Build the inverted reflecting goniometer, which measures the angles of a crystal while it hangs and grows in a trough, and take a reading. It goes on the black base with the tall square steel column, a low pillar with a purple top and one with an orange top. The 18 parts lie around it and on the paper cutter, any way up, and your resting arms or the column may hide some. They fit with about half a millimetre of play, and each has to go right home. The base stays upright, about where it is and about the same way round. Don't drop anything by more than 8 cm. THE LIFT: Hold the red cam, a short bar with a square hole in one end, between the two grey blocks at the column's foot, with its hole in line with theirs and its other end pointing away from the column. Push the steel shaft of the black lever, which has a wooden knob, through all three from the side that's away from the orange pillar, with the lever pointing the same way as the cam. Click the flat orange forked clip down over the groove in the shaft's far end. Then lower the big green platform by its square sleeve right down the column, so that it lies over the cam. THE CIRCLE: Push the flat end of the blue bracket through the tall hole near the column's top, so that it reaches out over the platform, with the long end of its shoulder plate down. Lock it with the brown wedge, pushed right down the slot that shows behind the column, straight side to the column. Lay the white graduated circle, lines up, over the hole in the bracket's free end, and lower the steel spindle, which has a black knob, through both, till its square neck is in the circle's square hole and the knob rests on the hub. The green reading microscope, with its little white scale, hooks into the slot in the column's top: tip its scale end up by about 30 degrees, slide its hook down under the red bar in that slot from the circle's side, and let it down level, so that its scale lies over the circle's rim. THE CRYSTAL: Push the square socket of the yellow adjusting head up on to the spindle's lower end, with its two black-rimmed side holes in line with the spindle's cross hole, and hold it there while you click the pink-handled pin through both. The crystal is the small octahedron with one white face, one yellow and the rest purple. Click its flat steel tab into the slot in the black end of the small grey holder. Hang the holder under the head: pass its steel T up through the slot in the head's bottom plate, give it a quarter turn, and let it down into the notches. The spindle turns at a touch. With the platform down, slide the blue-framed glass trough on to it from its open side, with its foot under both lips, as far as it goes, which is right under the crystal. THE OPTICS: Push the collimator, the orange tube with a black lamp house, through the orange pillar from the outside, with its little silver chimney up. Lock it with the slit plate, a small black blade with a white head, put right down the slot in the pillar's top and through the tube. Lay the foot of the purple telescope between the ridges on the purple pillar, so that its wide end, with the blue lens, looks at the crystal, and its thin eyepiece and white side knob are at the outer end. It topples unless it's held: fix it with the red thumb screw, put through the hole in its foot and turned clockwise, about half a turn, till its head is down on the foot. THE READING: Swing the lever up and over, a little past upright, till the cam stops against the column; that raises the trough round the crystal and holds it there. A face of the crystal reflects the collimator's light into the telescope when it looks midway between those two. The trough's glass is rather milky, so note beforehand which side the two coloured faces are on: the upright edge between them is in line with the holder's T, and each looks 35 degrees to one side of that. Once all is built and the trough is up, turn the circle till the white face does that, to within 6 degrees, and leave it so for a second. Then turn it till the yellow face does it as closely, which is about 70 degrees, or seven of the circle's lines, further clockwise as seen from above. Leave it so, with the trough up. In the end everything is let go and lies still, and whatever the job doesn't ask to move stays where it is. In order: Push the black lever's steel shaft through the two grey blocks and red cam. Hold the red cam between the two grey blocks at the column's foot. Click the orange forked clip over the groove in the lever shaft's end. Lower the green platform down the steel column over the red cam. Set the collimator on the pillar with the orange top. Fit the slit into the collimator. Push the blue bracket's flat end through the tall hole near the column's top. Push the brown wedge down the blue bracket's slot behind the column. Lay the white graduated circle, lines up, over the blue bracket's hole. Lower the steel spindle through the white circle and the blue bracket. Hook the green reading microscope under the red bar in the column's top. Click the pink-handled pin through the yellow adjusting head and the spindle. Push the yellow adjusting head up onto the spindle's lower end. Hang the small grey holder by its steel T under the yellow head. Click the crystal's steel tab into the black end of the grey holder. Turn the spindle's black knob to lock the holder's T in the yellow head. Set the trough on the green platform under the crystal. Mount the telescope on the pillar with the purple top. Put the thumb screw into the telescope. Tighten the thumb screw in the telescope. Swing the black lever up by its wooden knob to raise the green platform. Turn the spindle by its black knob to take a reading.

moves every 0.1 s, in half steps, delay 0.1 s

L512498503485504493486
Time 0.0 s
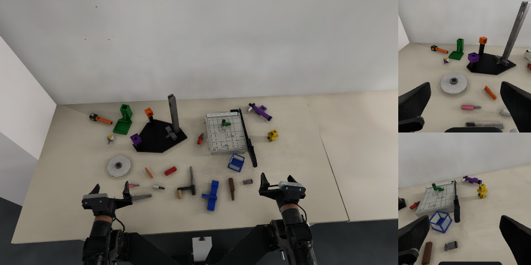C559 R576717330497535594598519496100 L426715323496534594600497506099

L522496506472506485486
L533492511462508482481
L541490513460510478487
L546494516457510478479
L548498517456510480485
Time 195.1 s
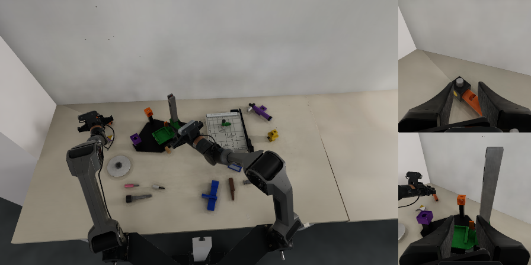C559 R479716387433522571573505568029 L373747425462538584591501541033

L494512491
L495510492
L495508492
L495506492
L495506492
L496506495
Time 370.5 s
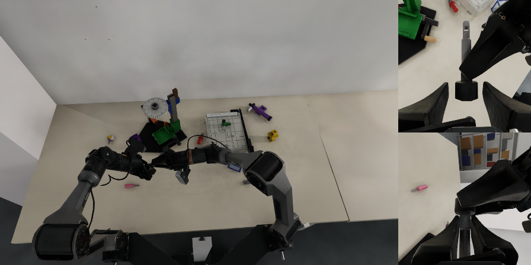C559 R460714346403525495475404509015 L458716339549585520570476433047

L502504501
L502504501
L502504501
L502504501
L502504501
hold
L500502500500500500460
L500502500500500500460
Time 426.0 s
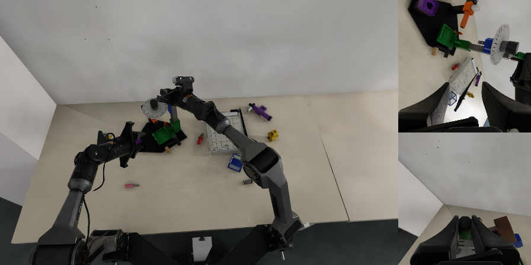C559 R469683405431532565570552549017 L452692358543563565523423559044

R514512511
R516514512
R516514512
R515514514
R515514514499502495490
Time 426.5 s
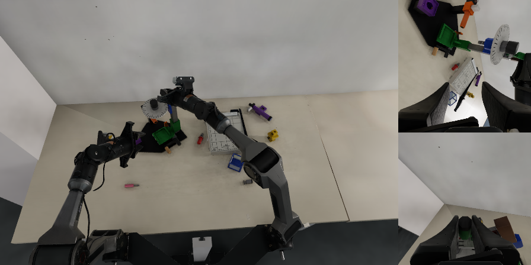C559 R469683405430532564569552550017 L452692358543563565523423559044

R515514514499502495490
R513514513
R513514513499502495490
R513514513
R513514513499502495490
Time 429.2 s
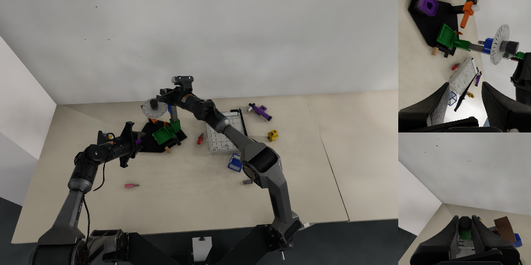C559 R469683406432534565571551548017 L452692358543563565523423559044

R507492504
R507492504
R507494504
R507492504
R507494504
R507492504
R510492506
R514494508
R517494510
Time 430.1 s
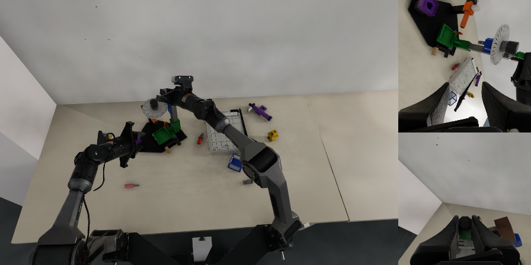C559 R469683406431535564571551549017 L452692358543563565523423559044

R521494512
R521496515
R521498515
R521500515
R521502515
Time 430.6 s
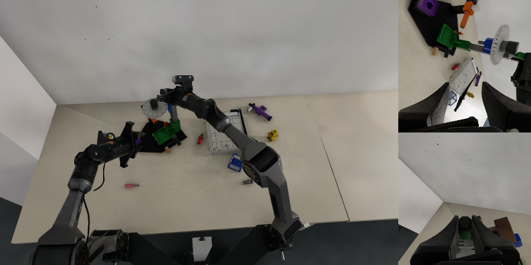C559 R469683406431535563570551549017 L452692358543563565523423559044

R519502514
R518500513
R517498510
R515498509
R515498509
R515498509
R514498511
R515498509
R515498509
R515498509
R515498509
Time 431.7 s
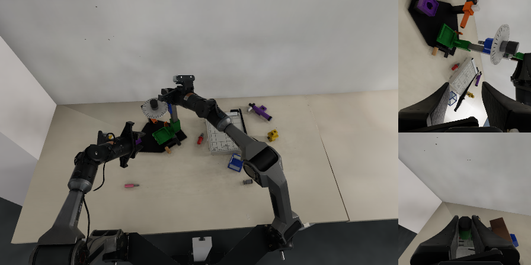C559 R470684406431535563571551549016 L452692358543563565523423559044

R514498508
R514498508
R514500508
R514502508
R514504508
R513508510
R513508510
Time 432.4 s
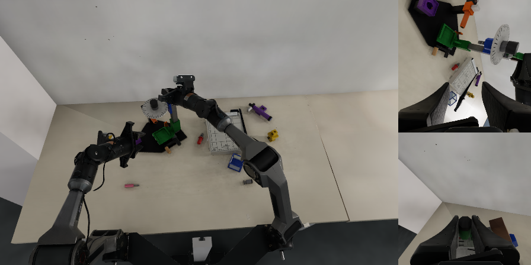C559 R470684406431535563571551550016 L452692358543563565523423559044

R513506510
R512504507
R510504506
R510504506
R510504506
R510504506
R510504506
R510504506
R510504506
R510504506
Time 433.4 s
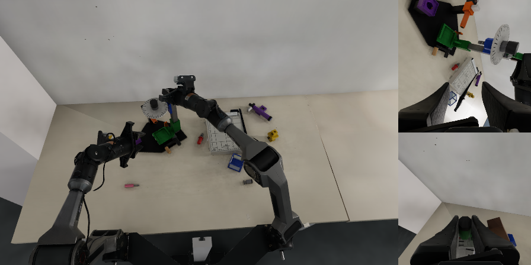C559 R471684407431534564571550550016 L452692358543563565523423559044

R509504508
R510504506
R505502503507504492490
R498500499514504485490
R495502497519504476490
R493502496522502471490
R493502496523502470490
R491504495523502470490
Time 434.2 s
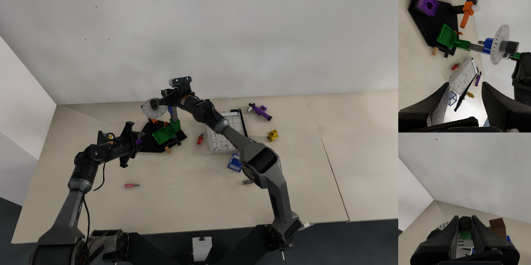C559 R470685406437537568578536552016 L452692358543563565523423559044

R491506495525500466490
R489508491531496460490
R486510489535494454490
R482512487538492448490
R484512488533490454490
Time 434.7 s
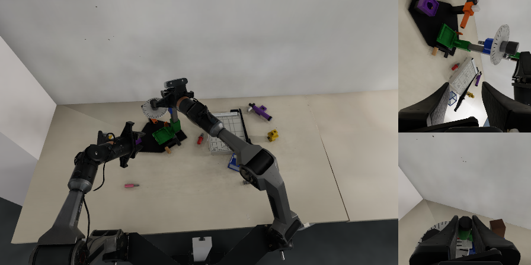C559 R470685406446538575584522550018 L452692358543563565523423559044

R482512487526488462490
R482512487520486468490
R482512487519486469490
R482510487519486472490
R482510487519484472490
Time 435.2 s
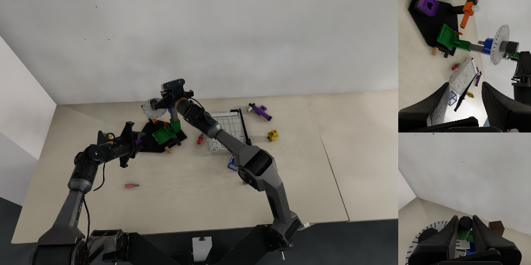C559 R470685407448538576585516550019 L452692358543563565523423559044

R482512487519486472490
R482512487518486471490
R482512487518486471490
R482512487518486471490
R482512487519486472490
R482510487519484472490
R482512487517486473490
R482512487518486471490
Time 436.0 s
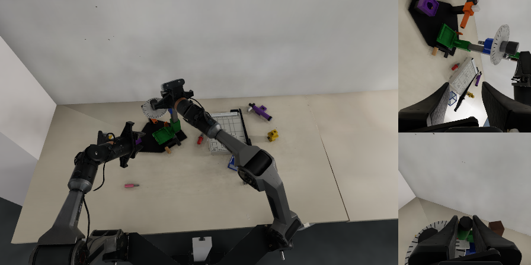C559 R470685407448538577585516550019 L452692358543563565523423559044

R482512487518486471490
R482512487518486474490
R482510487518484474490
R482512487517486473490
R482512487517486473490
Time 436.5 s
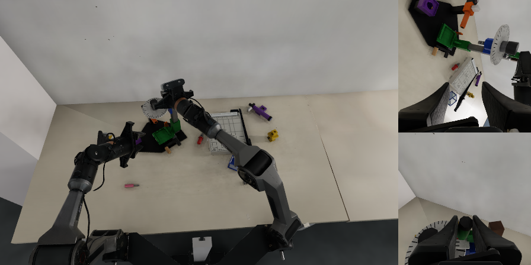C559 R470685407448538577585515550019 L452692358543563565523423559044

R482512487517486473490
R482512487518486474490
R482512487518486474490
R482512487517486473490
R482512487517486473490
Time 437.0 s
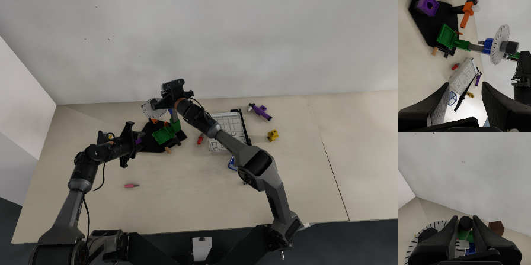C559 R470685407448538577585515550019 L452692358543563565523423559044

R482512487517486473490
R482512487517486473490
R482512487517486473490
R482512487518486474490
R482512487518486474490
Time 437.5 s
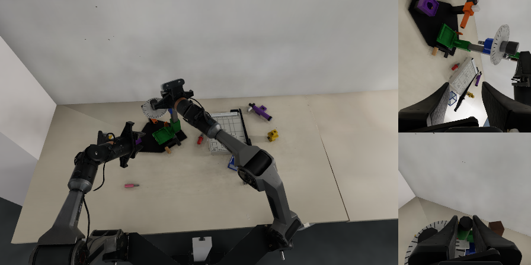C559 R470685407448538577585515550019 L452692358543563565523423559044

R484512488516486474490
R484512488516486474490
R484512488516486474490
R489508491511488486490
R494506491505490496490
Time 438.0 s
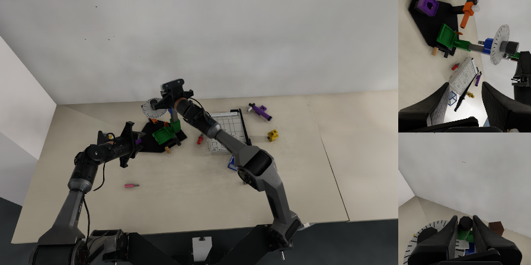C559 R470685407448538577585514551019 L452692358543563565523423559044

R497504493500490504490
R499502497493490512490
R503502499488492521490
R505500503482494526490
R507500504480498530490
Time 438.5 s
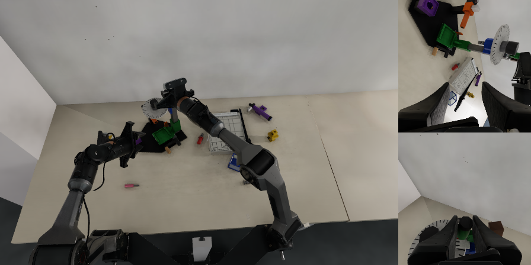C559 R470685406441537572581523554018 L452692358543563565523423559044

R509500505481500528490
R510500506486502522490
R511500509489502519490
R509500508492504514490
R508502507494504510490
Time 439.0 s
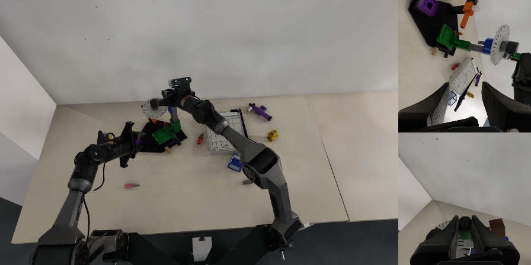C559 R470685406436536568577536553016 L452692358543563565523423559044

R508502507495504509490
R508502507496504507490
R508502507496504507490
R508502507496506507490
R508502507496506507490
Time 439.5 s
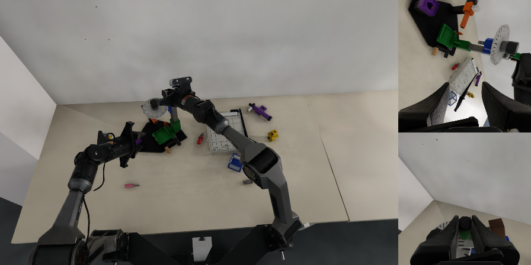C559 R470685406436536568576537553016 L452692358543563565523423559044

R508500507496506507490
R508502507497504505490
R509502505497504505490
R508502507497504505490
R508500507499504506490
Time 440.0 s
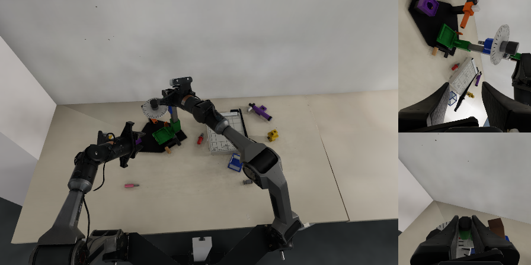C559 R471685406436536568577538552016 L452692358543563565523423559044

R508500507497504505490
R508502507497504505490
R509500505497504505490
R509498508496504507490
R511494509496504507490
R512490507498504503490
R510488506501504503490
R507488504502504501490
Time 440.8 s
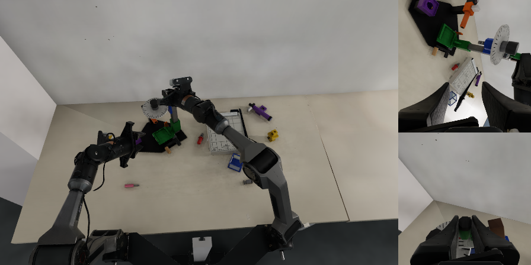C559 R471685406436536568577537553016 L452692358543563565523423559044

R507488504504504498490
R505490503506504494490
R503490502507504492490
R503490502508504491490
R503490502508504491490
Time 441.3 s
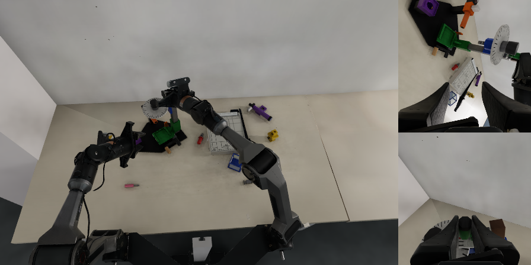C559 R470685406438537570579529554016 L452692358543563565523423559044

R503492502510504492490
R503492502510504492490
R503494502510504492490
R503494502508504491490
R502496501508504491490
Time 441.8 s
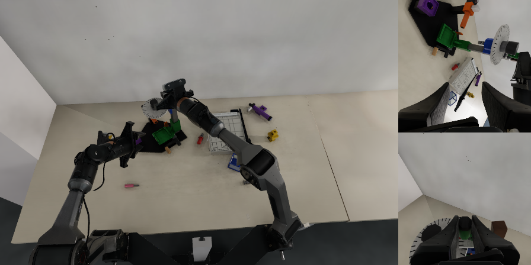C559 R470686406442537573581517556016 L452692358543563565523423559044

R502496501508504491490
R503494502505504496490
R505494503
R505492503
R505492503
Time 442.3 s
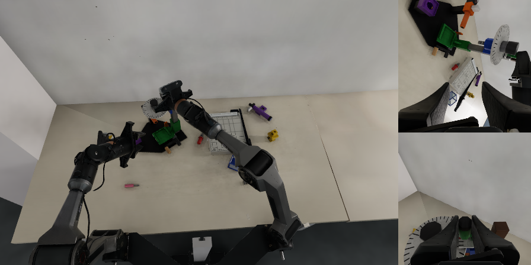C559 R469686405445538575582507557016 L452692358543563565523423559044

R507492504
R505492503
R505492503
R505492503497502505490
R507492504497502505490
R505492503499502506490
R506492506499502506490
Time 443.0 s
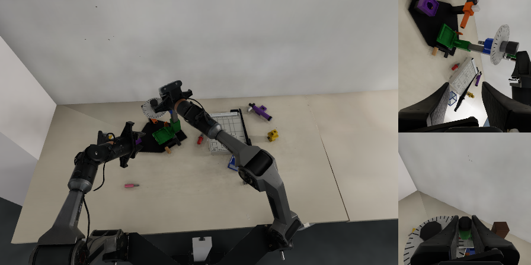C559 R469686405445538575582507557016 L452692358543563565523423559044

R507492504499504506490
R507492504499504506490
R503496502502502501490
R500500500505502496490
R498502499506502494490
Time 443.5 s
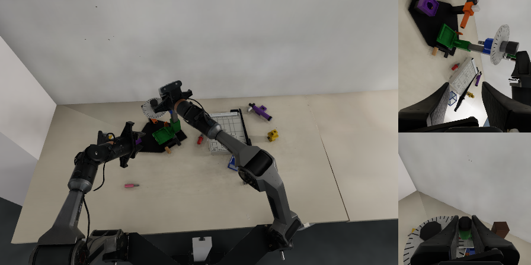C559 R469686405446538575582505557016 L452692358543563565523423559044

R498502499506502494490
R498502499505502496490
hold
hold
hold
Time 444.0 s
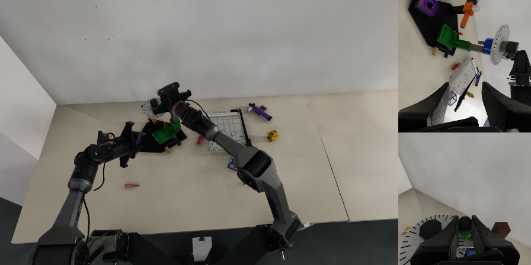C559 R469687405448537577583500556016 L452692358543563565523423559044

hold
hold
hold
R498500499
R500498500500500500514
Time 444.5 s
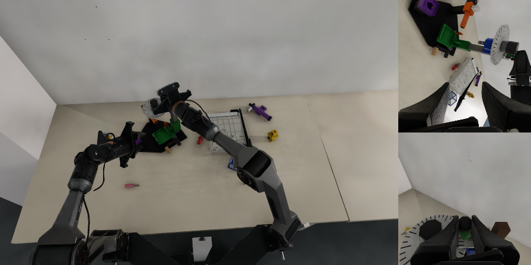C559 R469687405448537577583500556016 L452692358543563565523423559044

R499500497500500500514
R498498499500500500511
R497492501
R496486500503500507500
R495484501503498507500
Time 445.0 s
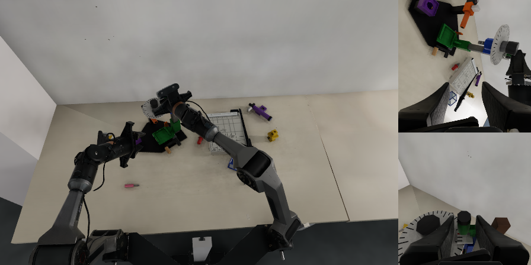C559 R470689405450539577583497555029 L452692358543563565523423559044

R493484500502498508500
R493482500502498508500
R493482500502498508500
R493482500502498508500
R493482500502498508500
R493482500502498508500
R493482500502498508500
R493482500502498508500
R493482500502498508500
R494482499500498507500
R496486500500498507500
